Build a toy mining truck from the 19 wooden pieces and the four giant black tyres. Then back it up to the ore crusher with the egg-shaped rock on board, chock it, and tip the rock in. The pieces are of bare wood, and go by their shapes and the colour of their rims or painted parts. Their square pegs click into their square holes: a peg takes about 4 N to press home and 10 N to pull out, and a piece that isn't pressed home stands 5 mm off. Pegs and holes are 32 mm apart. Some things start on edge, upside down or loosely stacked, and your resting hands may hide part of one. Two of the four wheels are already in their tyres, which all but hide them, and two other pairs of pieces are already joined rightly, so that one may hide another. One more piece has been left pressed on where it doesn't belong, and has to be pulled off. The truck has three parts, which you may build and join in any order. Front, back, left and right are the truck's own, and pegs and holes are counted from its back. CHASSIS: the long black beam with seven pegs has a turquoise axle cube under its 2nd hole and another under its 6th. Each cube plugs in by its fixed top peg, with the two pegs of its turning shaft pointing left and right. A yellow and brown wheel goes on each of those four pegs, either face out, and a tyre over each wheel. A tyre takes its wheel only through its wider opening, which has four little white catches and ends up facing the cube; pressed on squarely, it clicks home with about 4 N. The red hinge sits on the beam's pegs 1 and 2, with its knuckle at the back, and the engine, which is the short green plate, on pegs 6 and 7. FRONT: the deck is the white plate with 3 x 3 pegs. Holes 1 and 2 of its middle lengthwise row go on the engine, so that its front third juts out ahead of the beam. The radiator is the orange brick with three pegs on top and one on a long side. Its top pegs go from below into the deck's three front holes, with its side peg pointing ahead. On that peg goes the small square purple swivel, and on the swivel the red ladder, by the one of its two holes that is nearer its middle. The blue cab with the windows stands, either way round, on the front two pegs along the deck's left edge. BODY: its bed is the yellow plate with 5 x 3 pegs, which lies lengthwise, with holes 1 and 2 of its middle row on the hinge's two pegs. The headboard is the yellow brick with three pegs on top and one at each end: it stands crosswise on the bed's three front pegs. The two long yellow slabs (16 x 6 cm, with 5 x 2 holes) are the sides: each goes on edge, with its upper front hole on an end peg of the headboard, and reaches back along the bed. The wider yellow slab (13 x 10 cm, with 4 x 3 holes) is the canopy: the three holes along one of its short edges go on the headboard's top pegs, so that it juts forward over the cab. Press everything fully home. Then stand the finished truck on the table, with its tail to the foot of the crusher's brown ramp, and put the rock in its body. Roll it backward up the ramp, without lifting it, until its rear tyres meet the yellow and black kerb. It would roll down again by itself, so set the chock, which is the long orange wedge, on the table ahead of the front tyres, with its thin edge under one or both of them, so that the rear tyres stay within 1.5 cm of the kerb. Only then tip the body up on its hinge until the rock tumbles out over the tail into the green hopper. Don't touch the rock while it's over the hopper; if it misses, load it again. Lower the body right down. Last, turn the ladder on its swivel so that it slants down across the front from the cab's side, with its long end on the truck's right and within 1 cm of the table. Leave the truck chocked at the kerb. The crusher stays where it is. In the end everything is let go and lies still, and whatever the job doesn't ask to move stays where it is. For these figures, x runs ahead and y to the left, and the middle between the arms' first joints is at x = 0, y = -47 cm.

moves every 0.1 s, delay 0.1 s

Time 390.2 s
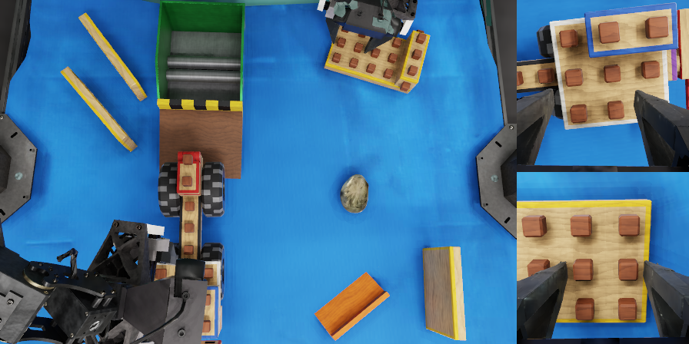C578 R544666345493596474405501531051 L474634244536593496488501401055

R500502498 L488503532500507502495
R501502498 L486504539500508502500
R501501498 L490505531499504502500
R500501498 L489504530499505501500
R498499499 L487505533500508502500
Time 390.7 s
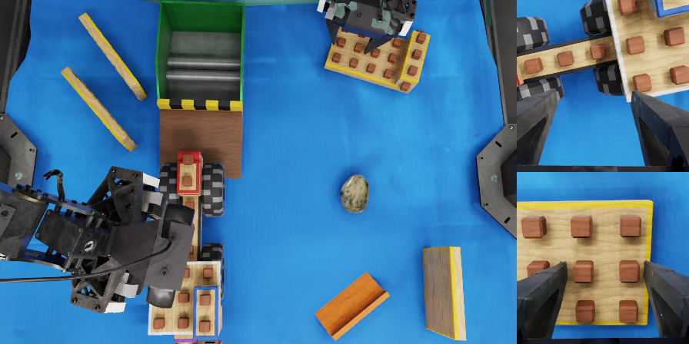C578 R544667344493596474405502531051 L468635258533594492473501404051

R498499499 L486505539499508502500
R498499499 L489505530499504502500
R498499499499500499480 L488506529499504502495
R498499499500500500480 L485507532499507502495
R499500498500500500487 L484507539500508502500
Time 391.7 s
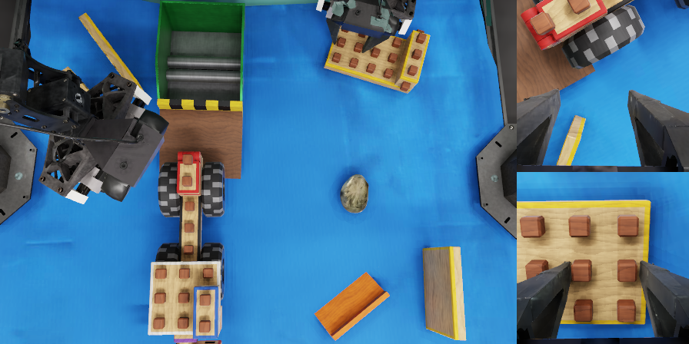C578 R544666345493596473405502531045 L459637286527595486449502414046

L488506526498504501495
L486506529498507502495
R499499499 L484507536498508502500
L487507527497505502500
L489507526497504502500
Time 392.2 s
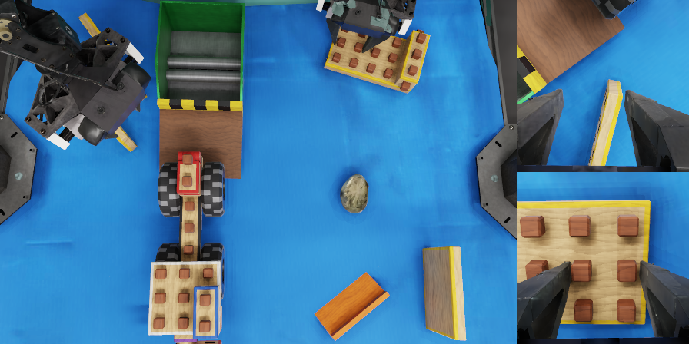C578 R544666345493596473405502531045 L454638301525595483439501421042

L490507530497507502500
R499499498 L488507537497508502500
L493503528497504501500
L492503528498504500495
L491504531497507500495
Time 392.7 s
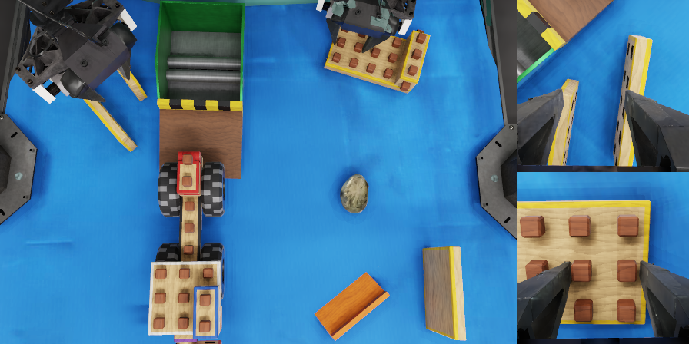C578 R544666345493596473405502531045 L449640313520596479429499429040

L489505538497508500500
L492504528497505500500
L494510523497504500500
L495516521498504500500
L495517521498504500500
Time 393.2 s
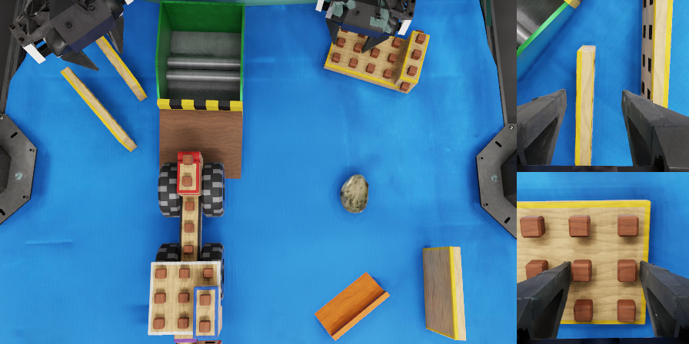C578 R544666344494596474405502531045 L444643326517595475421498438037

L495515518498502500500
L498515510
L500514504
L501513501
L500514497
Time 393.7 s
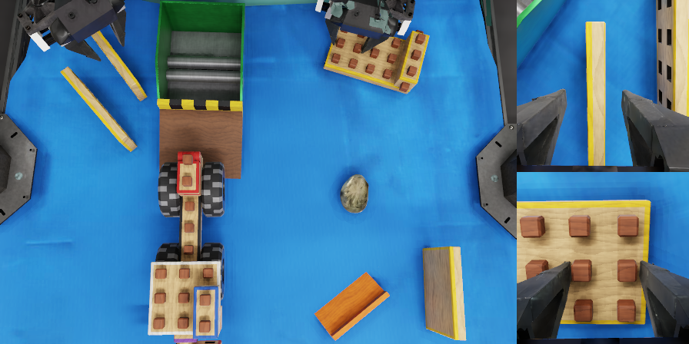C578 R544666344494596474405502531045 L444648331517596476419499441037

L499515496497499500500
L498514496497499500500
L498513497497499500500
L498512496496499500500
L497510496497499500500
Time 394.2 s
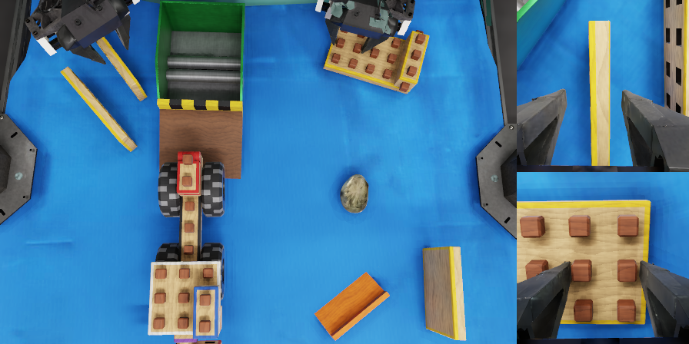C578 R544666344494596474405502531045 L444651331517595476419500441037

L497508495497498500500
L497505496497498500500
L497505495496498501500
L498504496497498501500
L498505497497498501500
L498505496497499501500
L498505496497499501500
L498505497497498500500
L498504497497498500500
L499504496497498500500
L498504497497498500500
L498504496497499501500
L497504496497498501500
L498504497497498501500
L499504496
L499504497
L499503498
L498504497
L498504497
L499504497
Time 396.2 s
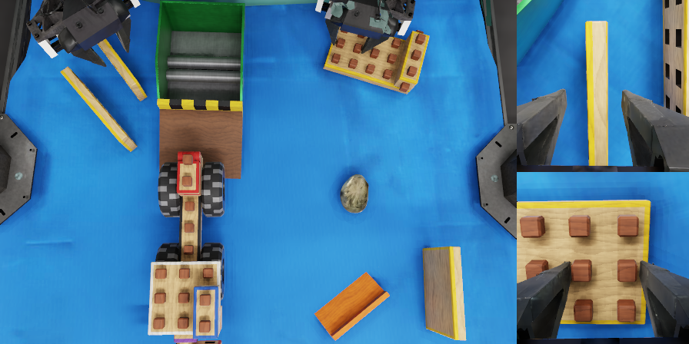C578 R544666344493596474405502531045 L444652331517595475419499441037

R497482495500503499490 L499504497
R494463492500505499490 L499504497
R477459478502513500490 L498504497
R460464467503520500490 L498504496497498500500
R449469459504523501490 L499503498
R447470457503524501490 L498503497
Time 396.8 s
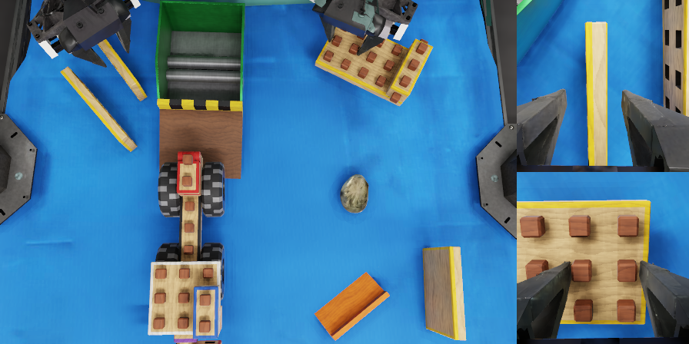C578 R535653334491597477416505554045 L444653331517595475419499441037

R447470459503525502490 L498503497
R447469460503525503490 L498503497
R447469460503524504490 L499502498
R448469460502524504490 L498503498
R447467460502525505490 L498503498
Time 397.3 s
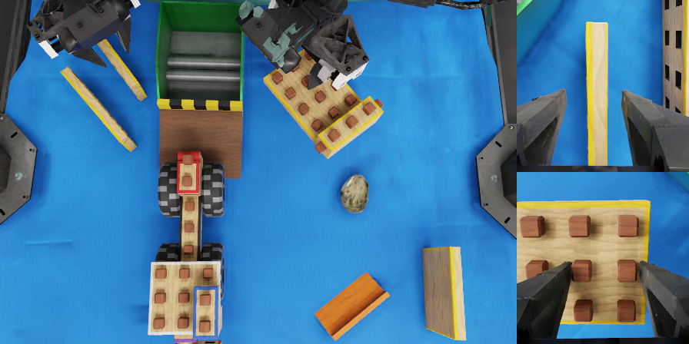C578 R514641316483597485446503584045 L444653331517595474419499441037

R447469459501525505490 L498503497
R447473459500524504490 L499503498
R447473458500524505490 L498504497
R448474459499524505490 L498503498
R448473457499524505490 L498503497
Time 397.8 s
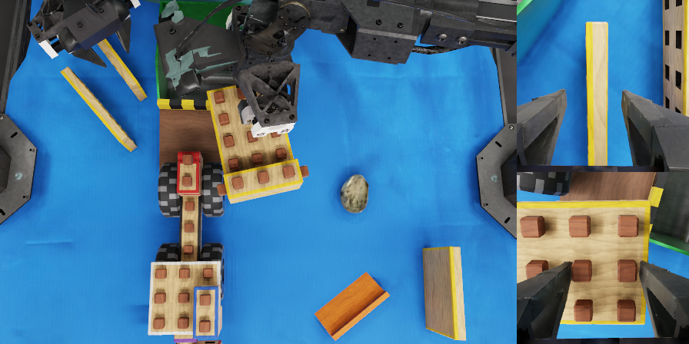C578 R493628298474596494486502599045 L444653331517595474419499441037

R464481472500515505490 L498503497
R481492487501505503490 L498503497
R491496499 L499503497
R493496503 L498503497
R493497503 L498503497
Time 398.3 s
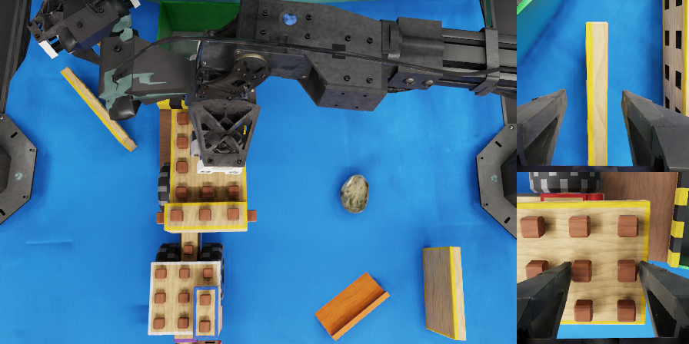C578 R485624290472596497497502600045 L444653331517595474419499441037

R493496502 L499502498
R494498503 L498503497
R494498503 L498503498
R494499503 L499503497
R494498502 L498503497
R493498502 L498503497
R494500503 L498503498
R494497503 L498502497
R494498503 L499503497
R493498503 L498503498
R494497503 L498502498
R486500492 L499502498
R479501482500501503490 L499502498
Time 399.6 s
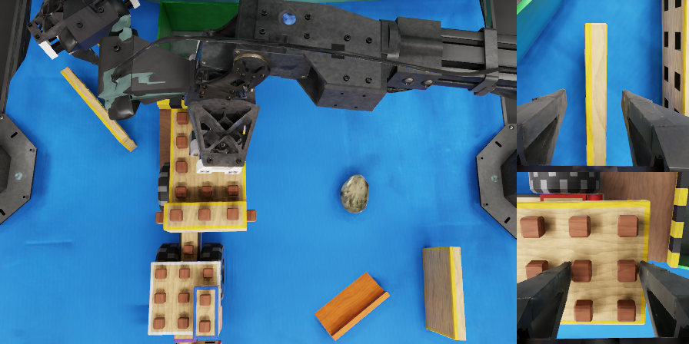C578 R484624290472596498498502600045 L444653331518595474420499440037

R476502477500500503490 L499502499
R479502476 L498503499
R482500478 L499502499
R486499487 L498503499
R490501493 L499502499
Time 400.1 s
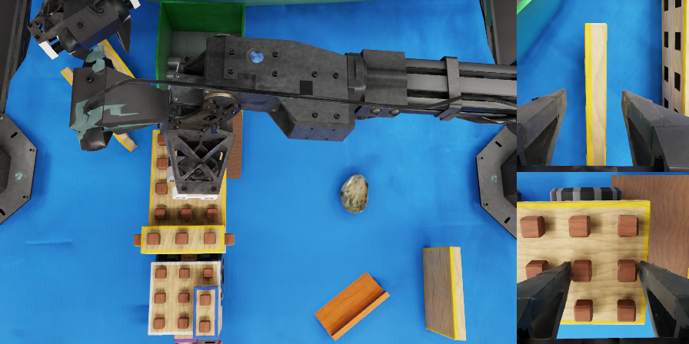C578 R478627283472596497498502600045 L444653331518595474420498440037

R492506496 L499502498
R492505497500501503490 L499502498
R494509496 L499502499
R495511496 L499502498
R495512496 L499502499
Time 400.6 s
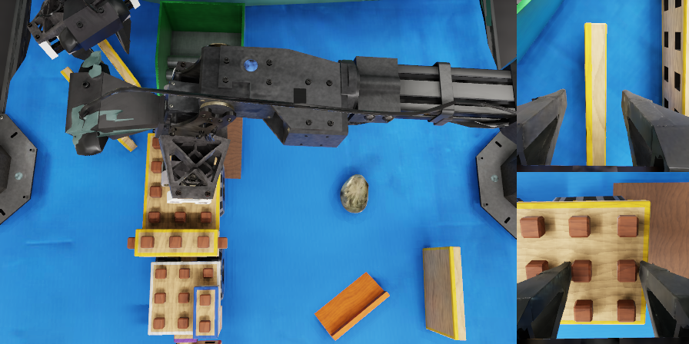C578 R477628283470595497499502600045 L444653331517595474420498440037

R496509495 L499502498
R496506495 L499502498
R496504496
R496502496 L498501499
R496503497 L498502498
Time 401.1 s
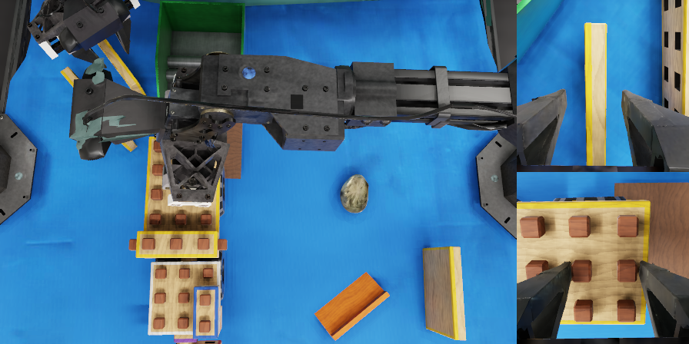C578 R477630282470595498500502600045 L443653331518595473420498440037

R496503496 L499502499
R496502496
R496502497 L498502498
R496503497 L499502498
R496502497 L499502498
R496503497 L499501499
R496503496 L499501499
R497503496 L499502498
R497502496 L499501499
R497503496 L499502500
R496501496 L499501499
R496502497
R496500497
R497501498
R497501498 L499501499
R496503497
R496507496500499500490
R496506498
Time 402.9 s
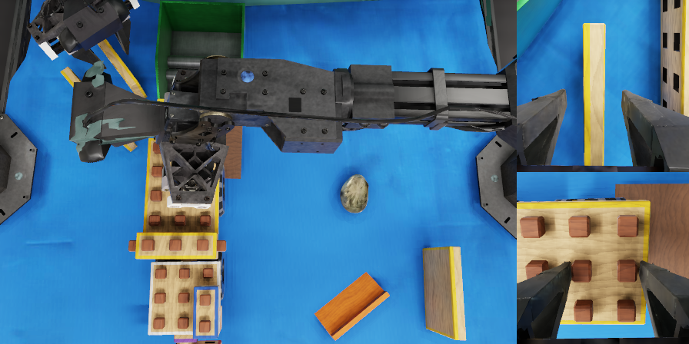C578 R476632282470595498499502600045 L443653330518595473420498440037

R496507495
R496508495500498500490
R496507496
R497505497
R498503497
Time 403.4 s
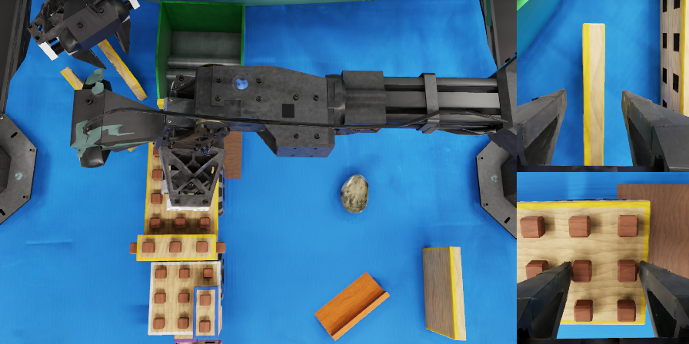C578 R476633281471596498499502600045 L443653330518595473420498440037

R498502496
R498502497
R498502498
R498501497
R497501498
R498501499
R497500497
R497500498
R498501497
R498501497
R498501498
R497500497
R497499497
R497500498
R497500497
R498504497499499500490
R498508498
R498507500
R497505500
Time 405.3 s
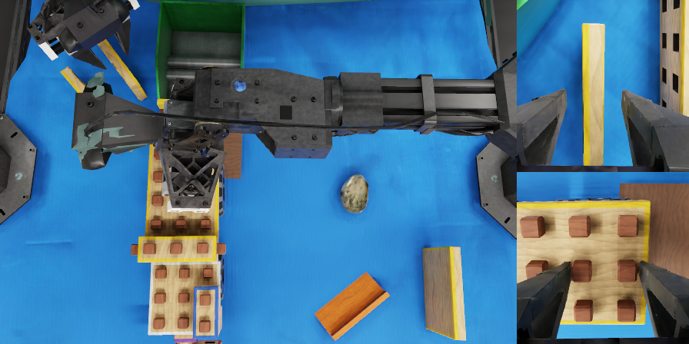C578 R476635281472596497499503600045 L443653330518595473420498440037

R497503499
R497505499500500499490
R497507499
R497505499
R496505499500499500490
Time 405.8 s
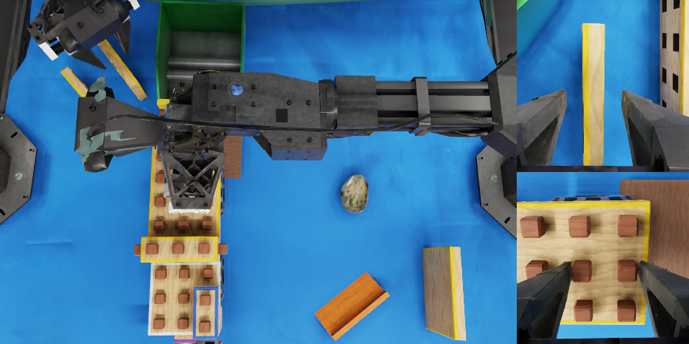C578 R476637281473596497499503600045 L443653330518595473420498440037

R497507499
R497506500
R497505499
R497503499
R497504500
R497504500
R497503499
R497503499
R497503499
R498504500
R497503499
R497504500
R497503500
R497503499
R497502501
R498504499
R497503499
R497503499
R499513499
R501523499
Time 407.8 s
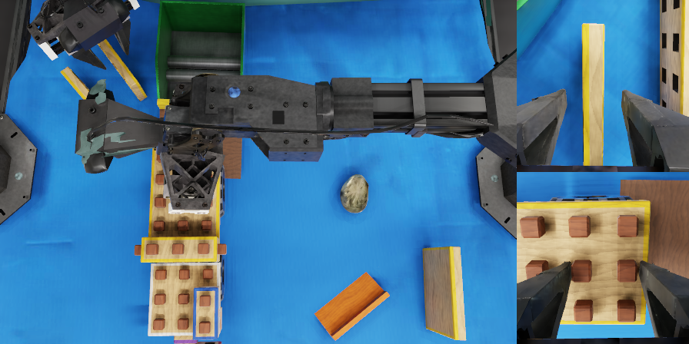C578 R476638281473596497499503600045 L443653330517595473420498440037

R503531499
R504535501
R504534500500500496490
R504531499500500495490
R505532500500500494490
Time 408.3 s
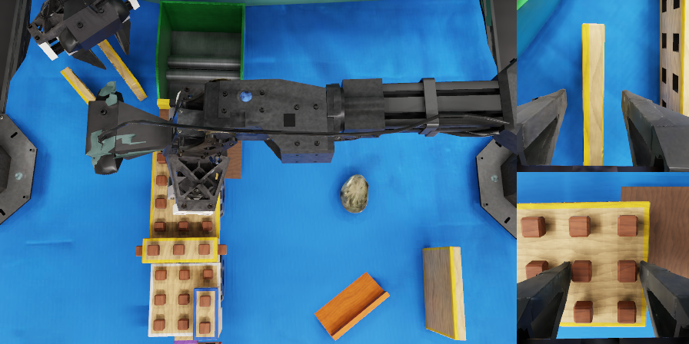C578 R476640281468595497498503600045 L443653330517595473420498440037

R504532500500500494490
R502522500500500494490
R501512500500500494490
R499504501500500494490
R498496501500500495490
R498497500
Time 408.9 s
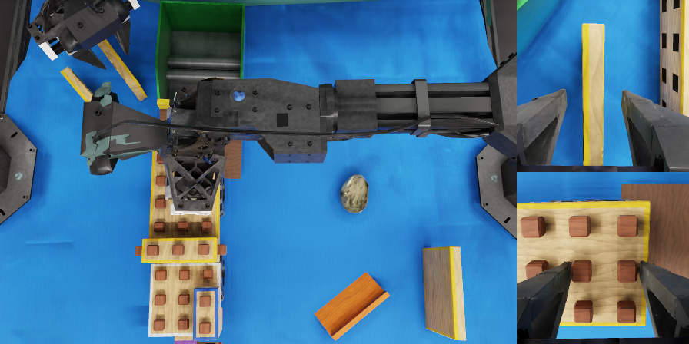C578 R476640281473596496498503600046 L443653330517595473420498440037

R498497501
R497498500
R498498501
R497498500
R497498500
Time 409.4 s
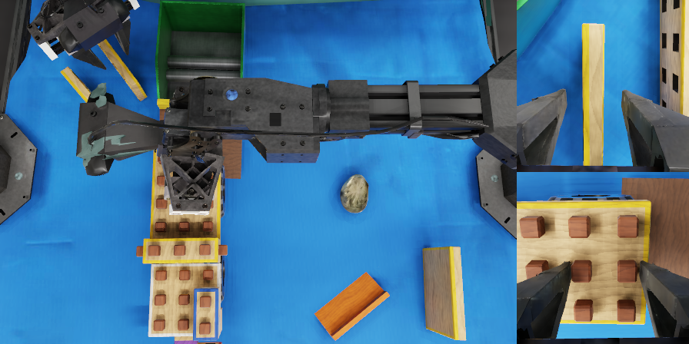C578 R476640281475597496498503600045 L443653330517595473420498440037

R497498500
R497498500
R497498501
R497498500
R497498501
R497499501
R497499501
R497499501
R497498500
R497499501
R497498501
R497498500
R497498501
R497499500
R497499500
R498498500
R498500500
R498497500
R498498501
R497497500
R497498501
R497498501500500501514 L501507500501500500500
R497499500500500501510 L501514500
R498481501500500502506 L500520498
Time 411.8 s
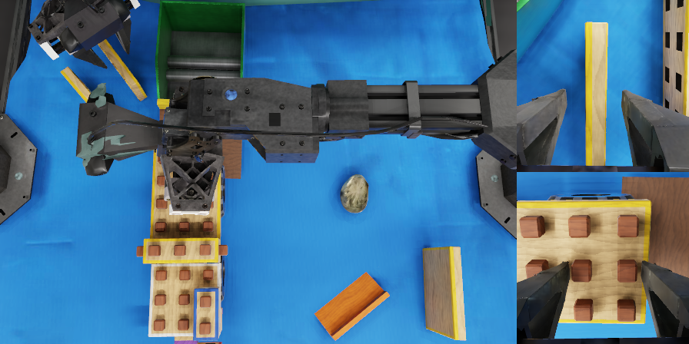C578 R476640281475597496498503600055 L444654332519595475421500439037

R500465499 L498523496
R519467490498510500500 L499517496
R538476484496520498500 L498511495
R552487475495524497495 L498505495
R558496473495525497495 L498504496
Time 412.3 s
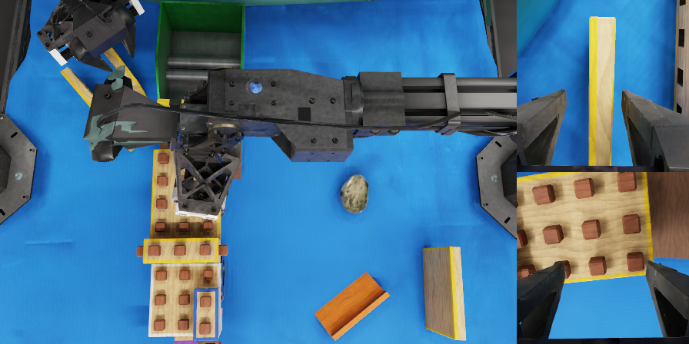C578 R487631277479598497520508598053 L444659332518595476421500439037

R559502473496525497495 L499504496499502500468
R560505474496525496500 L499504496499501500468
R560505476497526496500 L498505496499500501482
R560506475497526496500 L498505496499501501491
R560508476498525495495 L498504496499501501491
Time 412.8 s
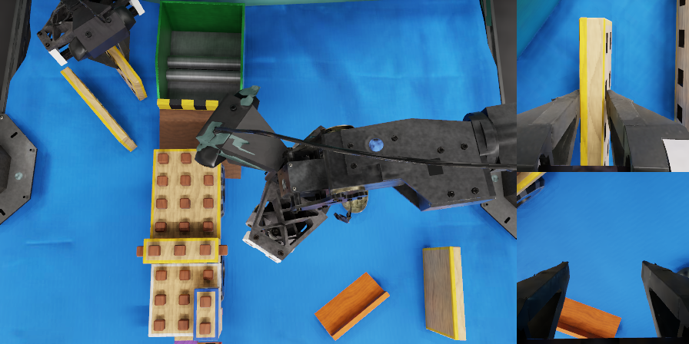C578 R514632265484599498561512579048 L444659332519595476420500440015

R559509476498525495495 L498504495499500501491
R560509477498525495495 L497504496
R560509477498525495500 L498504496
R560511477499525495500 L498504496
R560510476500525495500 L498504495
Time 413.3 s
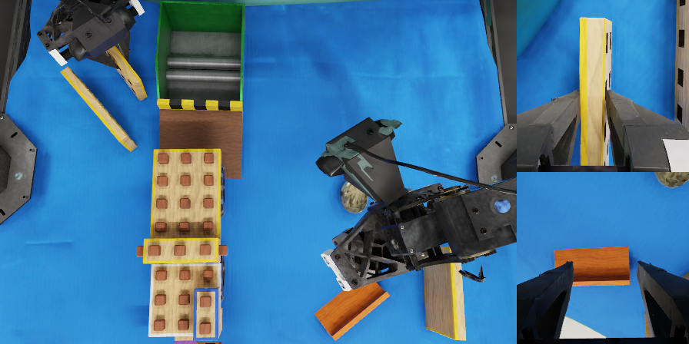C578 R540634253491600498589509544042 L444659332519595476420500440015

R560511477500525494495 L498504496
R561512478501525494495 L498504497
R561514479501526494495 L498504496
R561515478502526494500 L498504497
R541526485502515495500 L497505495
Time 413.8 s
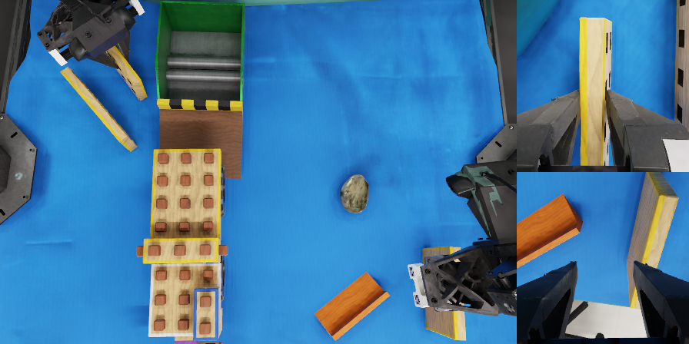C578 R567636242497600498600503500035 L444659332519595476420500439015

R523535494502505496500 L497505496
R508528501503501497500 L498504495
R503517502503501498500 L497504496
R502510502503500498500 L497504497
R502508502503499498500 L498505496
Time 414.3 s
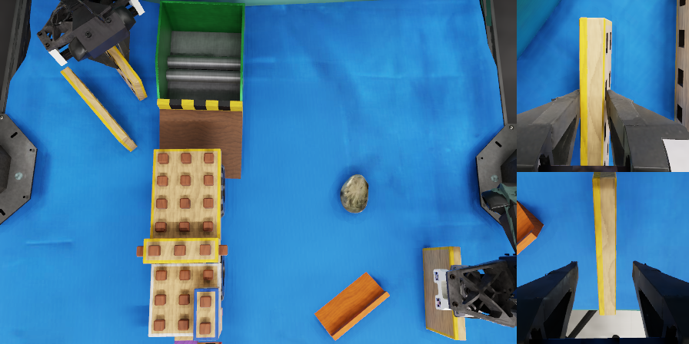C578 R572643240498600498600502495035 L444659332519595476420500439015

R502508503503499498500 L498505496
R502509502503499498500 L498504496
R503508503503499498500 L498504496
R502508503503499498500 L498504496
R502508503503499498500 L498505496
R502508502502499498500 L499504496
R502507502502499498500 L497505495
R502507502502500498500 L497504496
R502508503503499498500 L498505496
R502508503503499498500 L498504497
R502507502503499498500 L497504496
R501507502503499498500 L498504495
R502508502503499498500 L498505496
R502508502503499498500 L498504496
R502508502503499498500 L497492496
R502508503503499498500 L498479496
R502507502502499498500 L499468497
R502507503503499498500 L501463500
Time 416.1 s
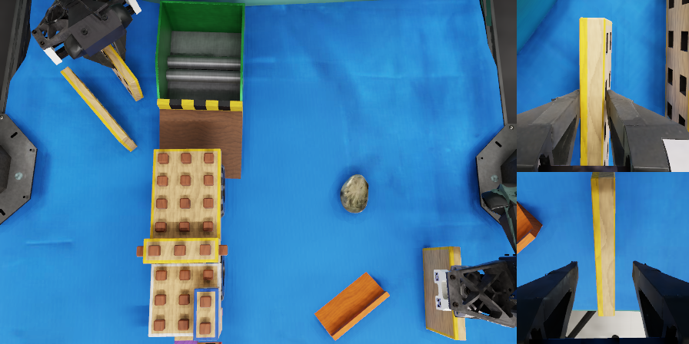C578 R572643240498600498600502495035 L443652331518595474421498439015

R501507503502500498500 L502475500
R501508502503499498500 L502487501
R501508503503499498500 L502495501
R501507503503500498500 L502497500
R501508503503500498500 L502497501
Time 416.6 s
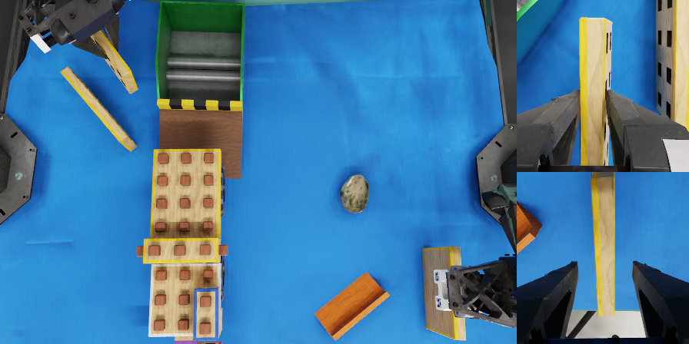C578 R572643240498600498600502495035 L443648331518595474420498439015

R502508503503499498500 L502497501
R501508502502499498500 L502498501
R501508503502499498500 L502497501
R501507502503499498500 L502498500
R501508503503500498500 L503497501
R501507503503500498500 L503497501
R502507503503499498500 L503497501
R500507503503500498500 L502497500
R501508503503500498500 L502498500
R501507503503499498500 L502498500
R501507502503499498500 L502498500
R500506502 L502498501
R502508502503499498500 L502498500
R501508503502500498500 L501507500502500497490
R501507502502499498500 L500515498504501494490
R501507503503499498500 L498515498504501495490
R501507503503500498500 L496515496503500496490
R501507503503500498500 L497515496502500497490
R500507502502499498500 L496515497502499497490
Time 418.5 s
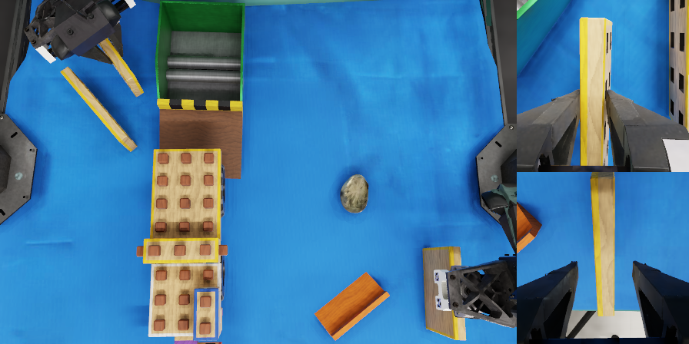C578 R572643240498600498600501495035 L444653330524595480420508441015

R501508502503499498500 L496510497
R501507502502500498500 L496510498
R501507502503500498500 L497510498
R500507503503500498500 L496510498
R501507503503499498500 L496512497
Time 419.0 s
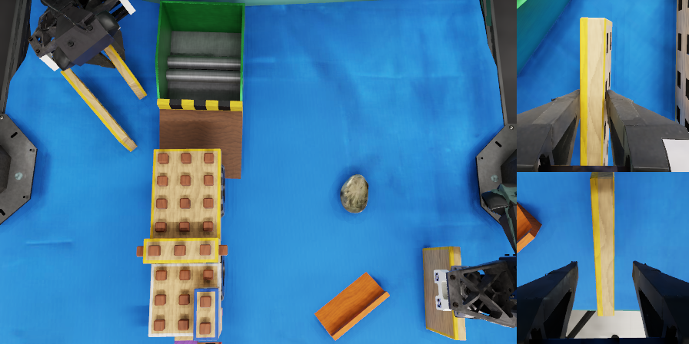C578 R572643240498600498600501495035 L444656330527595482420511440015

R501507503503499498500 L496514497
R500507503503499498500 L496513497
R501508503503499498500 L496510497
R501507502 L496507497
R501507502502499498500 L496506497
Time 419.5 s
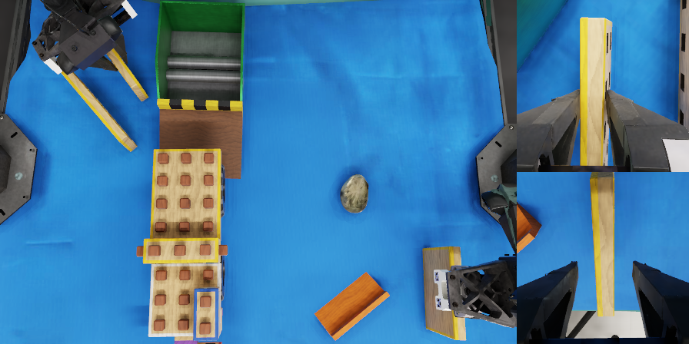C578 R572643240499600498600501495035 L444658331527595482421511440015

R501508503503500498500 L496506497
R501507503503500498500 L496506497
R501507502503499498500 L495506497
R501506502 L496506496
R501507503503500498500 L496505497
R501507502 L496505497
R501507502 L496506497
R500507502 L496506497
R500507503 L496506497
R501507503502500498500 L496506497
R501507502 L495505497
R500506502 L496505497
R501507503503500498500 L496506496
R501507503503500498500 L495506496
R501507503503500498500 L496505497
R500507503503499499500 L496505497
R501506503 L496505497
R501506502 L495507497
R501507502502499498500 L496505497
R501507502502499498500 L496506496
R501507502502500498500 L496506497
R501507502502500498500 L496506497498500501519
R501507503503499498500 L496505497498500501519
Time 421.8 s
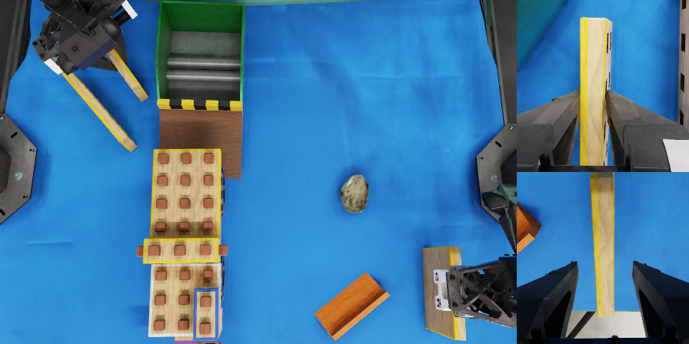C578 R572643240499600498600501495035 L444658330527595482420511441025

R501507503503499498500 L496506497498500501514
R501507503503500498500 L496506497
R501506502 L496506497
R500506502 L495506497
R501507502502499498500 L495506497
R501507503503500498500 L496505497
R500507502 L495505497
R501507502 L495506497
R501507502502499498500 L496506497
R501506501 L496506496
R501507502 L495506497
R501507503503500498500 L495506497
R501507503503500498500 L496506497
R501506502 L496506496
R501507502502499498500 L496505497
R500506503 L496506497
R500506502 L496506496
R500506503 L496506496
R500506502 L496506496
R501506502 L496505497
R501506503503500498500 L495506496498500502500
R501507504503500498500 L496506497
R501507503503499498500 L497507497496500504500
R500507503 L499508495493501507500
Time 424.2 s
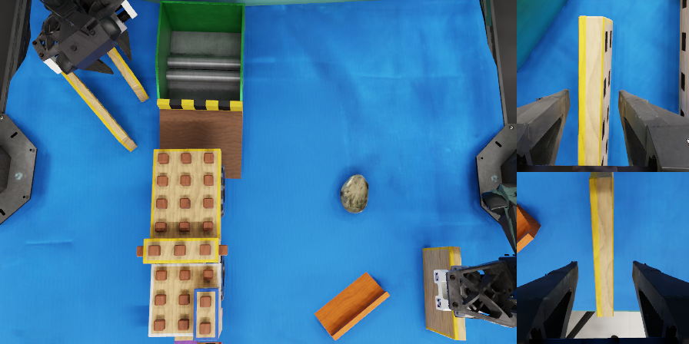C578 R572644240499600498600501495035 L443659330526595481420510441033

R500507502 L501508497492501508500
R500506503 L502507497492502508500
R500506502 L502505497495502506500
R500506502 L501504498498501503500
R500506502 L500503499
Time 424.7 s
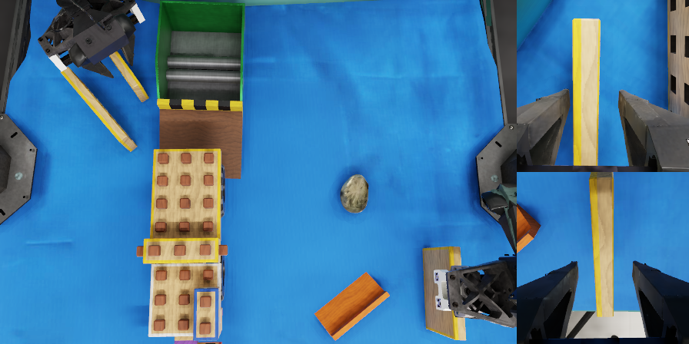C578 R572644240499600498600501495035 L443661330517595473419498441033

R500506503 L500503499
R501507503503500498500 L500503498
R500505502 L499503498
R500504501 L500503498
R501503502 L500502499
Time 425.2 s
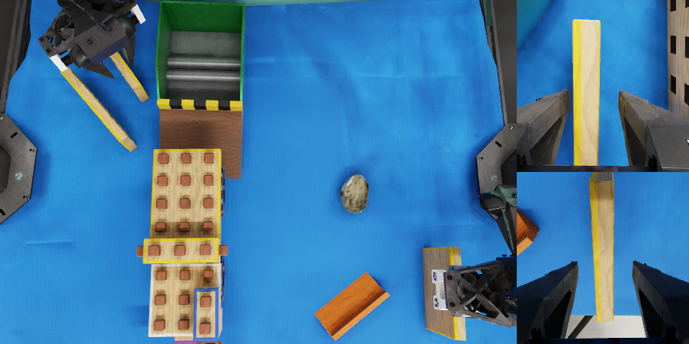C578 R572645240500600500600500495035 L444661330517595473419498441033

R500503501 L499502499
R500503501 L500502499
R500502501 L500502498
R500502501 L500502498
R501502501 L500502499
R500502500
R501503501
R501503501 L499502499
R500502500
R500503501 L499502499
hold
R500502501
R500502501 L499502499
R500502501 L501499500
R501502500 L505495502
R500502500 L504495500
R501503501 L503497500
R500503501
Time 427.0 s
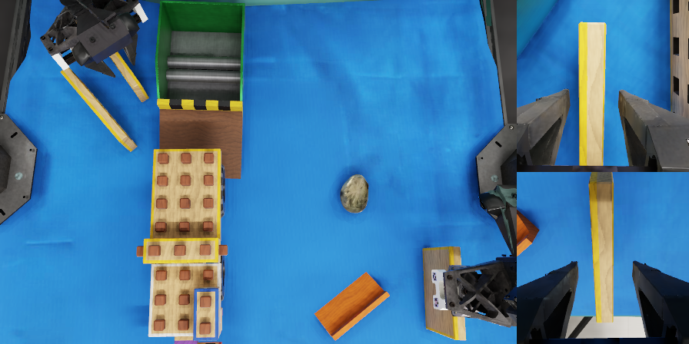C578 R572645240500600500600500495035 L444660330517595473419497441033

R500502501
R500502501
R500502501
R500502501
R501503501
R500502501
R500502501
R500503501
R501502501
R500503501
R500503501
R500502501
R500502501
R500502501
R500502501
R500502501 L499500499500500500473
R500503501 L499500500500501500473
R500503501 L500499500500501500485
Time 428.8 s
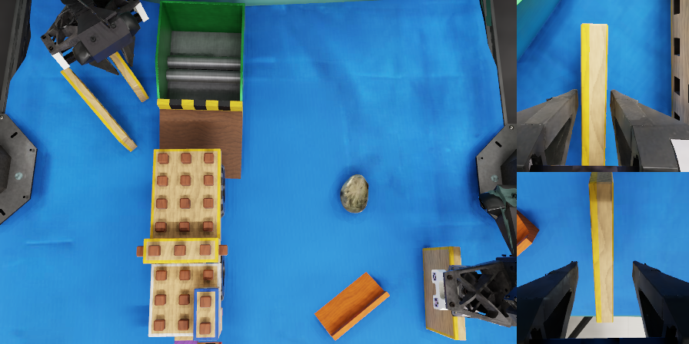C578 R572645240500600500600500495035 L445660330517595473419497441015

R500502501 L499500499500501500491
R500502501 L500500500500500500491
R500502501 L501500501500500500491
R500502501
R500502501
R500503501
R500502500
hold
hold
R500502501
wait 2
R501503501
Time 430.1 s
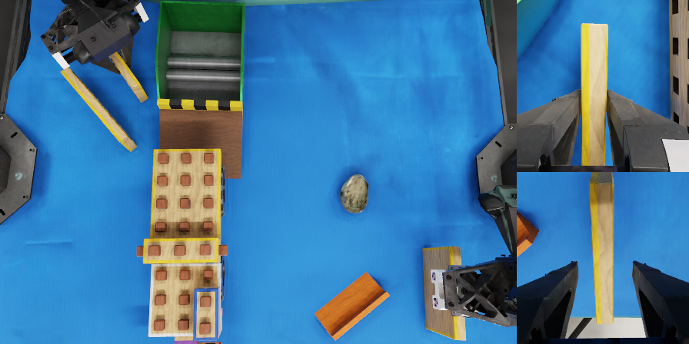C578 R572645241501600501600499495035 L445660330516595472419497442015

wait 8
L500480500
L499460500
L499441500
L500432500
L500428500
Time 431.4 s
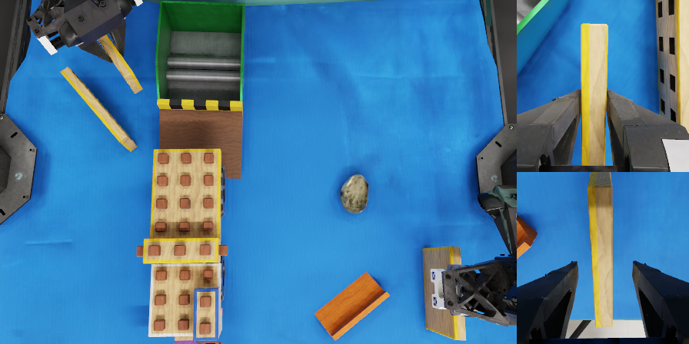C578 R573645241501600501600499495035 L445644330516595472419496442015

L500427499
L506432489502502499490
L514437479502504499490
L521459470501507499490
L523478466501509499490
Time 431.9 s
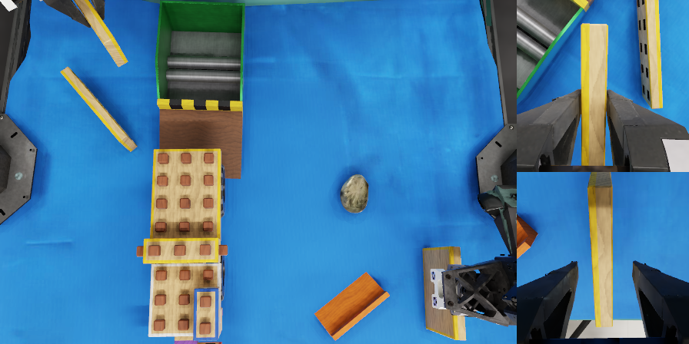C578 R572645241501600501600499495035 L449618325515595472416497445015

L524488466501509499490
L518491475501507499490
L518493475501506499490
L520496473501506499490
L525498467500508499490
